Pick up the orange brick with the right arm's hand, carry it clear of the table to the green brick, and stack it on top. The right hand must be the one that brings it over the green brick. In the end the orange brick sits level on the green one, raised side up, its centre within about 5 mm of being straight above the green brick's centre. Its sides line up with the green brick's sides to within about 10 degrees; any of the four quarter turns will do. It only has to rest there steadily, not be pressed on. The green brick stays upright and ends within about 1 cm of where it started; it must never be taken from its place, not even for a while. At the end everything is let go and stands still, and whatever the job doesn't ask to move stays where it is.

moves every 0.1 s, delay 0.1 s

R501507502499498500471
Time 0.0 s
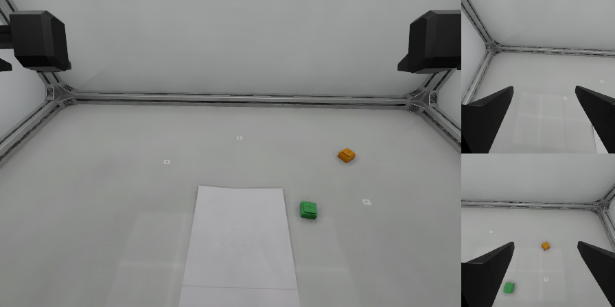C546 R581533329501566575600499500087 L429534332496564577600499506086

R503514504498497500471
R507531510495493500486
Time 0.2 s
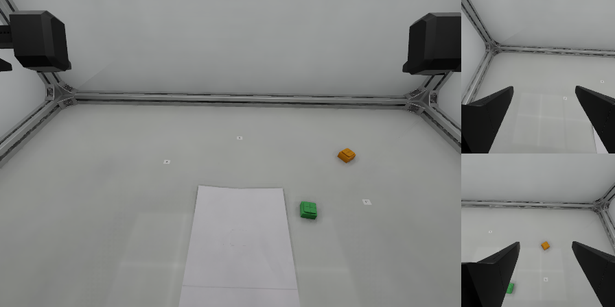C546 R581535329501567574600499500061 L429534332496564577600499506086

R509544514493489500508
R513558517491485499500
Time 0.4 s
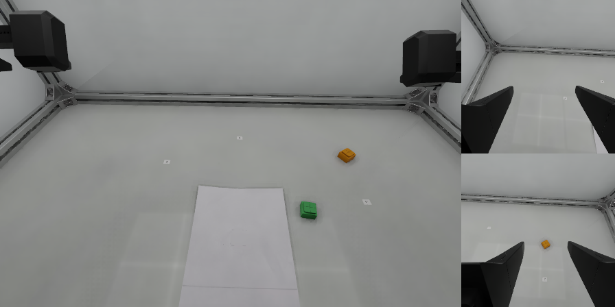C546 R583541331497570572600499505059 L429534332496564577600499506086

R516564518490484498500
R517567520489483498500
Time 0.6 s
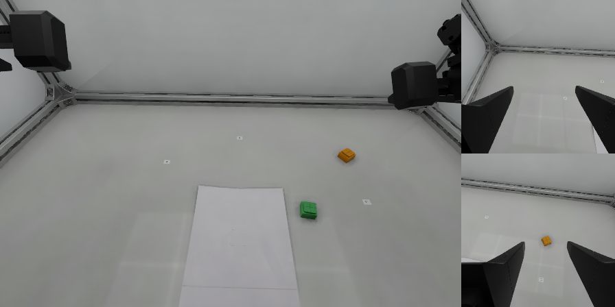C546 R586553335490574566599499516058 L429534332496564577600499506086

R516566520489483498500
R512564520490484497500
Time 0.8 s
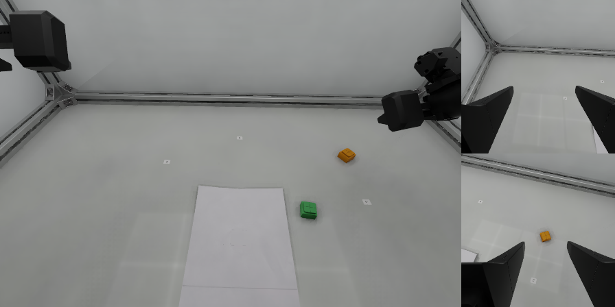C546 R589567339483580558596500528058 L429534332496564577600499506086

R510561520492485497500
R504550518493487497500
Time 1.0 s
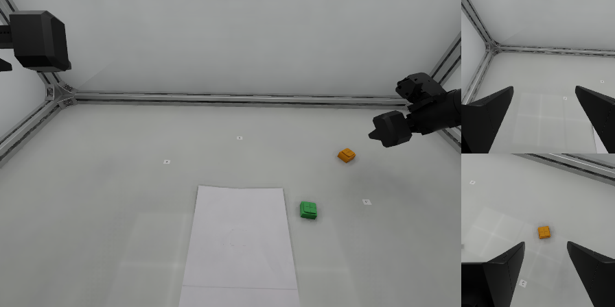C546 R592580343479584550593501538058 L429534332496564577600499506086

R500540516494490497500
R497525512497493498500
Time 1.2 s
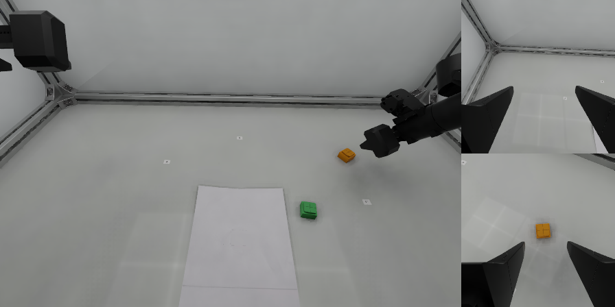C546 R593590346476587544589501546058 L429534332496564577600499506086

R497516507498496499500
R499507504
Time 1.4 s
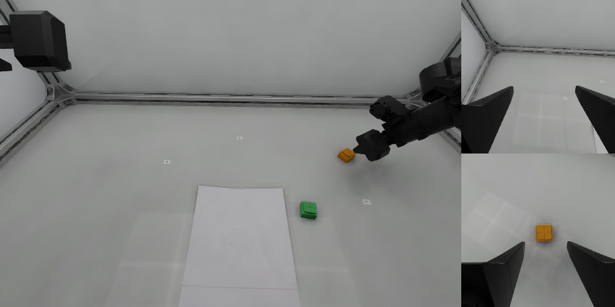C546 R592595348475588541587502549058 L429534332496564577600499506086

R500502501
hold
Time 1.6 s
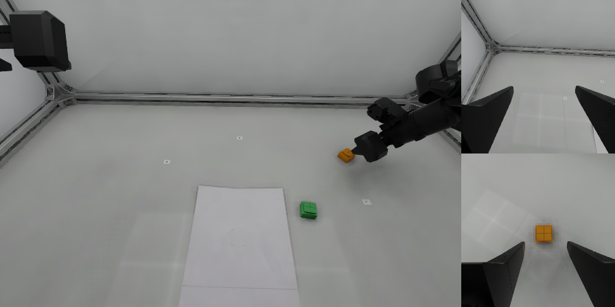C546 R592596348475588540587502550058 L429534332496564577600499506086

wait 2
R498504503
R496508505
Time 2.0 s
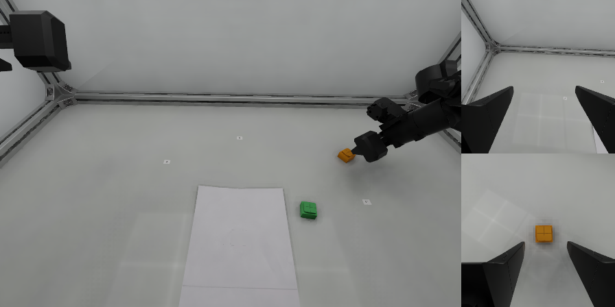C546 R592596349475588540587502550058 L429534332496564577600499506086

R494515508
R493520509500499500500
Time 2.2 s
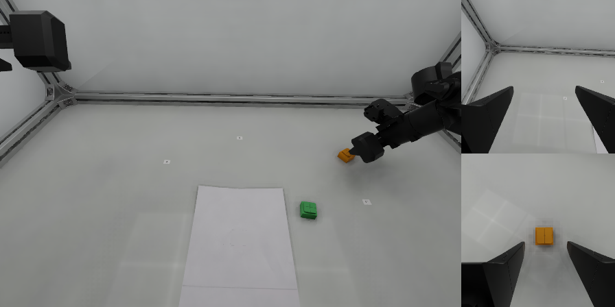C546 R591598350475588540586501551058 L429534332496564577600499506086

R494520509
R494517509
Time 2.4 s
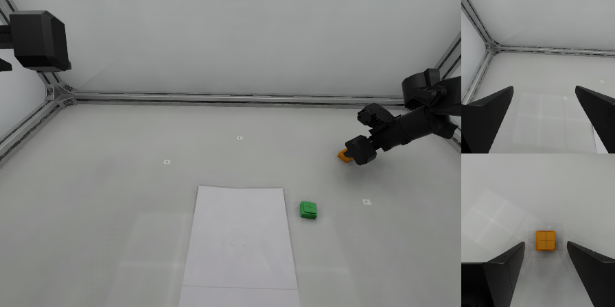C546 R590602352475588540586501551058 L429534332496564577600499506086

R496513506
R497509504
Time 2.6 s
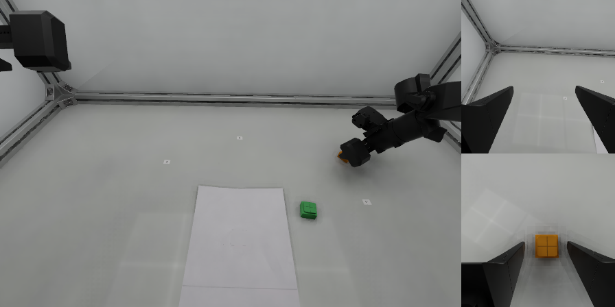C546 R589605353475588540586501551058 L429534332496564577600499506086

R499504502
R500502501
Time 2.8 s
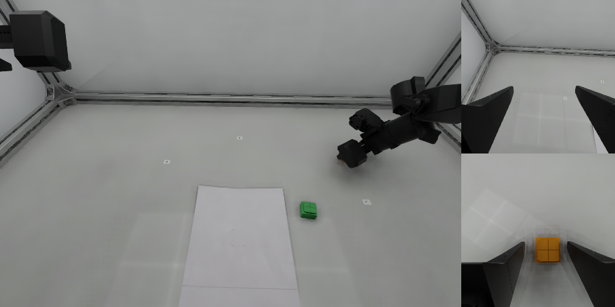C546 R588607354475588540586501551058 L429534332496564577600499506086

hold
hold
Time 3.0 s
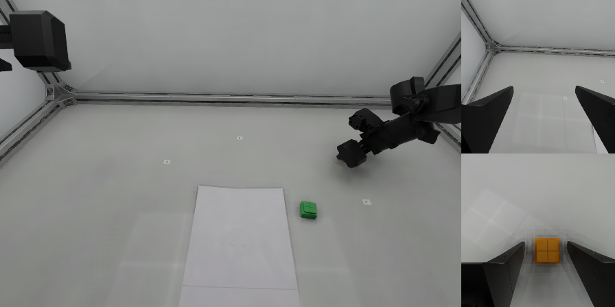C546 R588607354475588540586501551058 L429534332496564577600499506086

hold
R499500500500500500460
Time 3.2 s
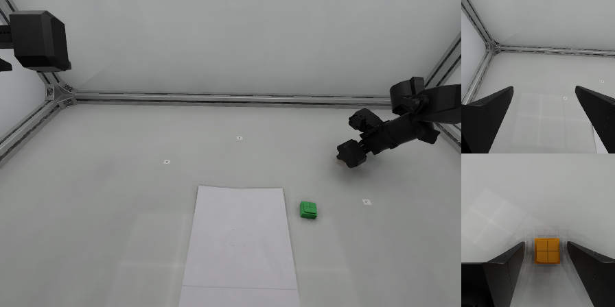C546 R588607354475588540586501551058 L429534332496564577600499506086

R499500499500500500460
R500500500500500500471
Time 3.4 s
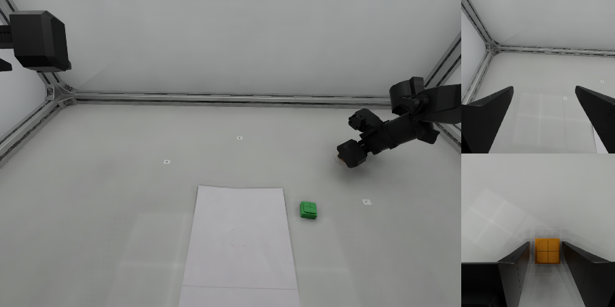C546 R588607354475588540586501551036 L429534332496564577600499506086

R500500500500500500487
R500500500500500500488
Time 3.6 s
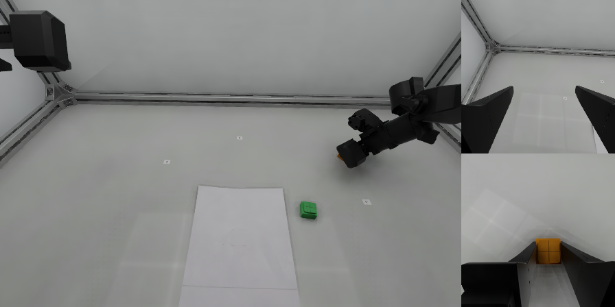C546 R588607354475588540586501551027 L429534332496564577600499506086

R500500500500500500488
hold
R500494499
R499487500
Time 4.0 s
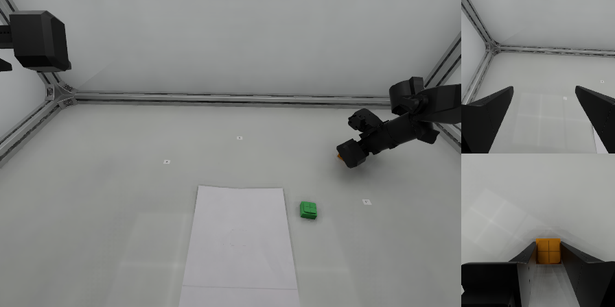C546 R588607354475588540586501551027 L429534332496564577600499506086

R496477496
R493471493
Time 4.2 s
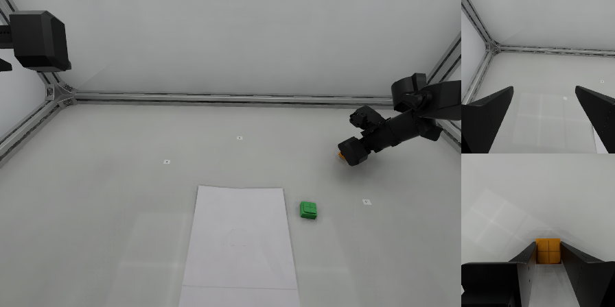C546 R588604354475588540586501551027 L429534332496564577600499506086

R491477490
R490486488
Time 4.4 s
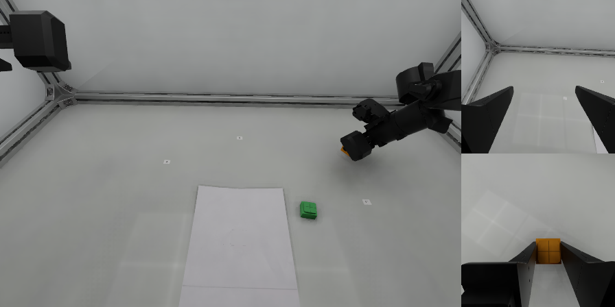C546 R586598352475588540586501551027 L429534332496564577600499506086

R494494492
R498498497
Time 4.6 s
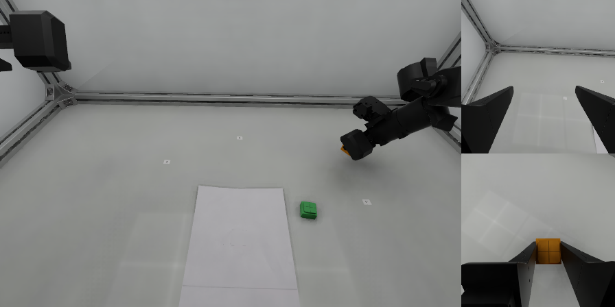C546 R584596350475588540586501551027 L429534332496564577600499506086

hold
hold
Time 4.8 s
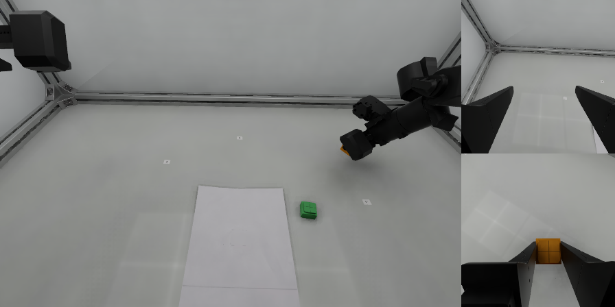C546 R584595350475588540586501551027 L429534332496564577600499506086

hold
R496499495500502500490
R493497490500504500490
R483494478500510500490
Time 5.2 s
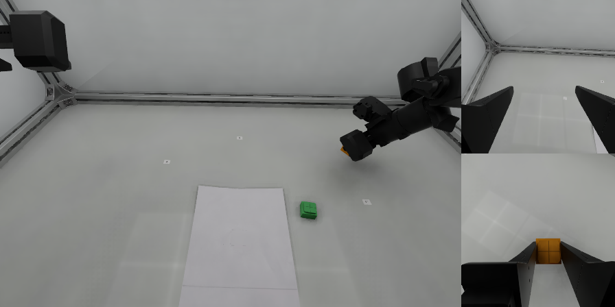C546 R583595348476588541587501550027 L429534332496564577600499506086

R476493467500515500490
R468495456500519500490
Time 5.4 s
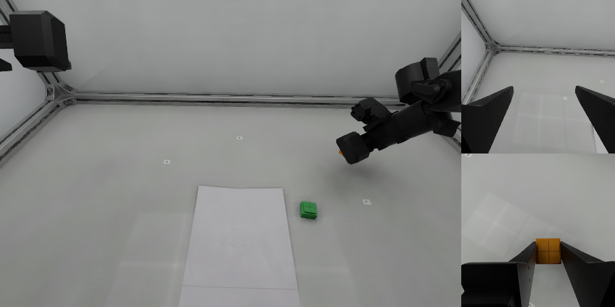C546 R579594343479588542590501543027 L429534332496564577600499506086

R466495451500521500490
R464497448500522500490
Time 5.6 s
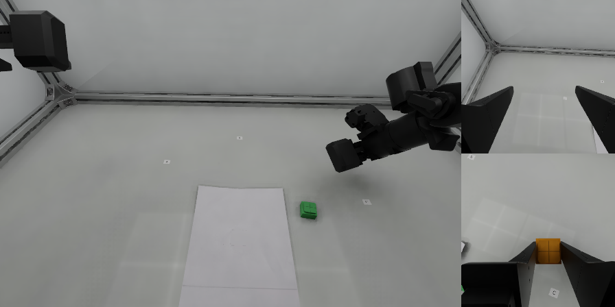C546 R573593334485588545595500530027 L429534332496564577600499506086

R464499448500523500490
R465502451500522500490
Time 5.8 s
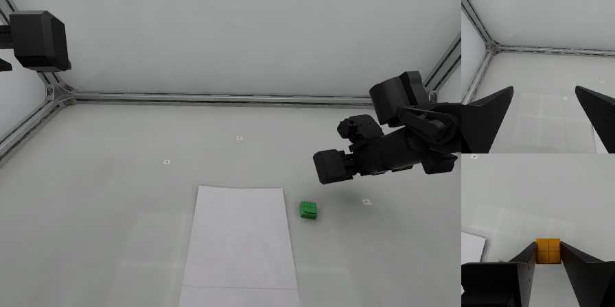C546 R565592324493588547599500515027 L429534332496564577600499506086

R466503454501521500490
R471505463501517500490
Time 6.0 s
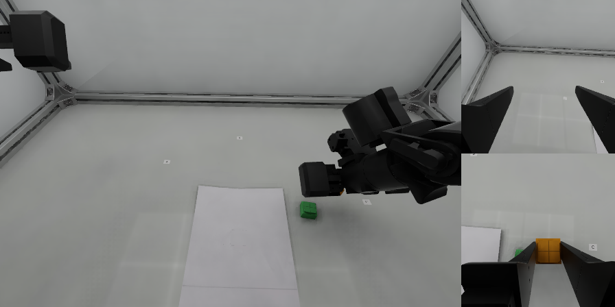C546 R558592314500588548600499500027 L429534332496564577600499506086

R476506471500514500490
R484507484500509500490
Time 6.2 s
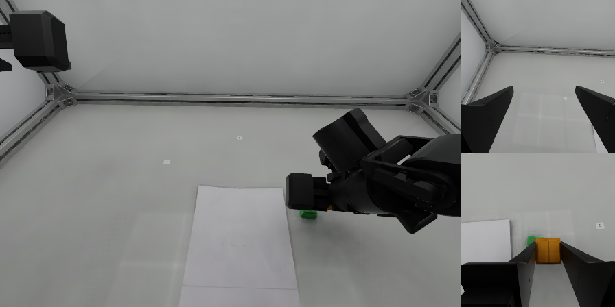C546 R552593307506587548599499488027 L429534332496564577600499506086

R489507493500506500490
R496504499
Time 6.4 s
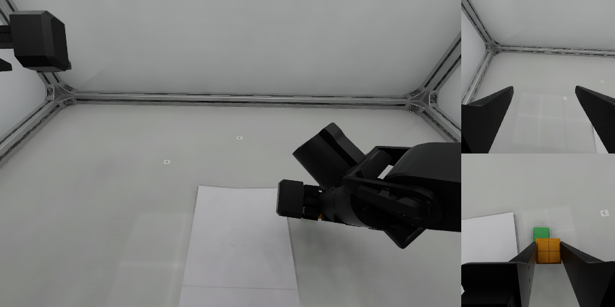C546 R549595304509587548598499483027 L429534332496564577600499506086

hold
hold
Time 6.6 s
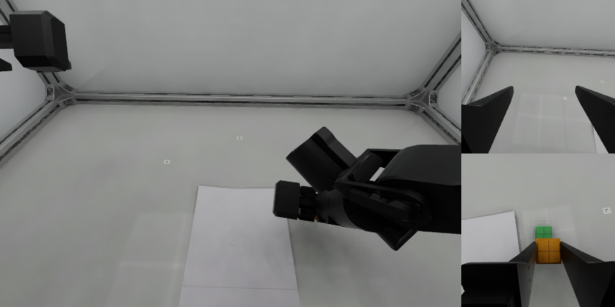C546 R548595304510587548598499481027 L429534332496564577600499506086

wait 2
R500501504
R500501509
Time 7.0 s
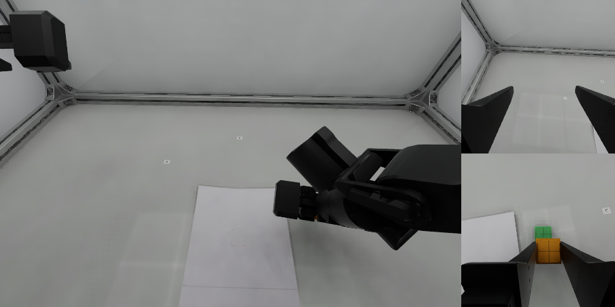C546 R548595304510587547598499481027 L429534332496564577600499506086

R501502515
R501505517
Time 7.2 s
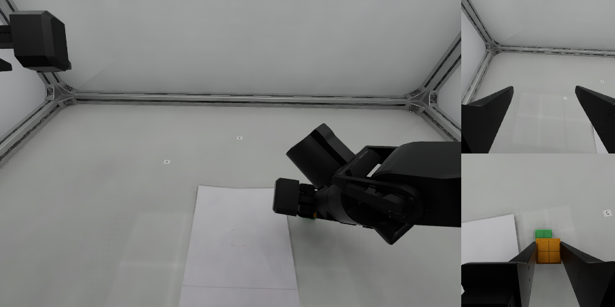C546 R549596306510587547598499481027 L429534332496564577600499506086

R500509512
R500512505
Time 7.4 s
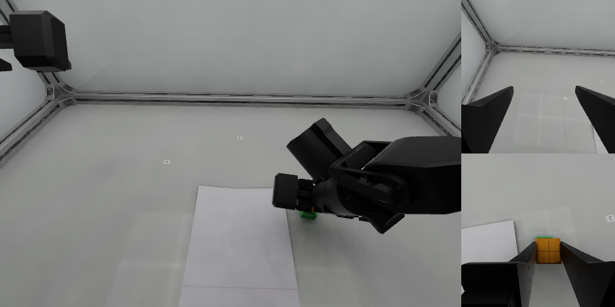C546 R549597309510587547598499481027 L429534332496564577600499506086

R500511501
R500507500
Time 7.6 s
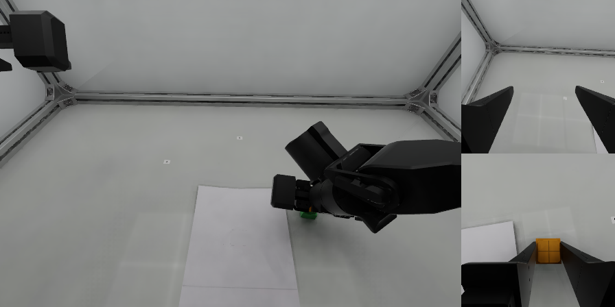C546 R549599310510587548598499481027 L429534332496564577600499506086

R500504500
R500505500
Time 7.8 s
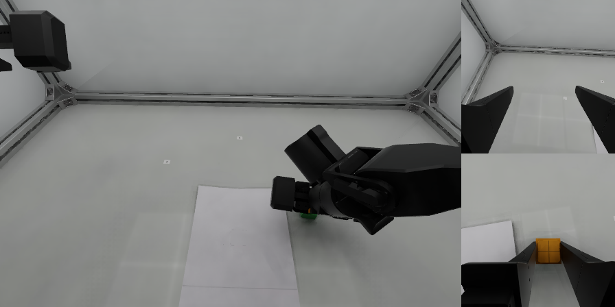C546 R549600310510587547598499481027 L429534332496564577600499506086

R500504500
R500503500
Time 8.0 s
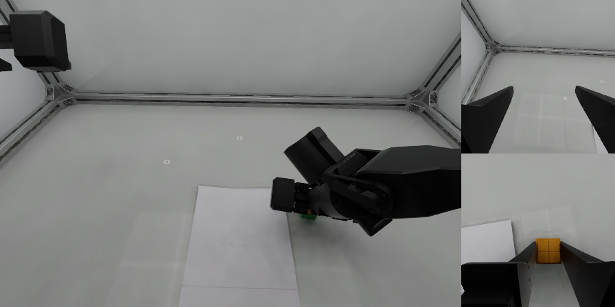C546 R549601310510587547598499481027 L429534332496564577600499506086

hold
hold
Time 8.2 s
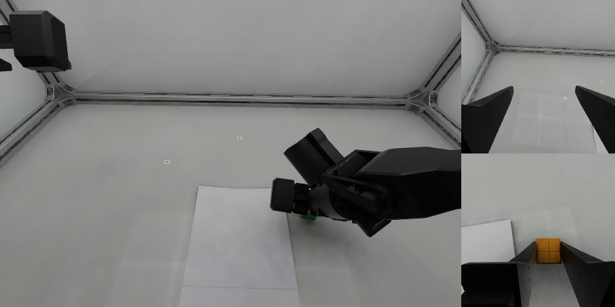C546 R549602310510587548598499481027 L429534332496564577600499506086

hold
hold
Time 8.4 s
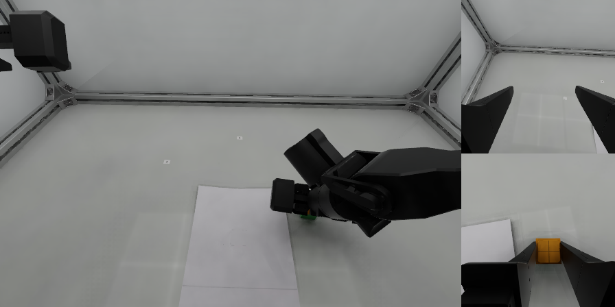C546 R549602310510587547598499481027 L429534332496564577600499506086

R500501500500500500514
R499500500500500500508
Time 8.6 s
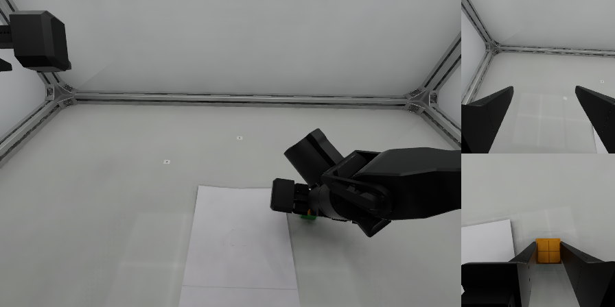C546 R549602310510587547598499481028 L429534332496564577600499506086

R500500500500500500505
R500500500500500500494
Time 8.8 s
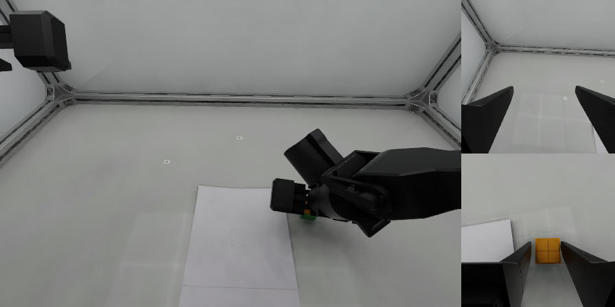C546 R549602310510587547598499481035 L429534332496564577600499506086

hold
hold
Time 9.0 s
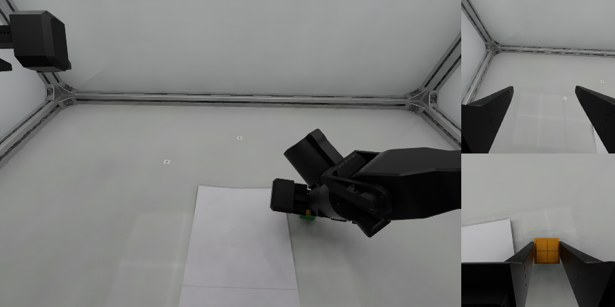C546 R549602310510587547598499481033 L429534332496564577600499506086

hold
hold
R500500500500500500519
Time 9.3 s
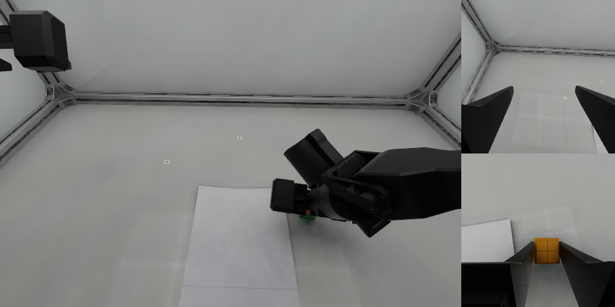C546 R549602310510587547598499481033 L429534332496564577600499506086

R500500500500500500519
R500496498500500500508
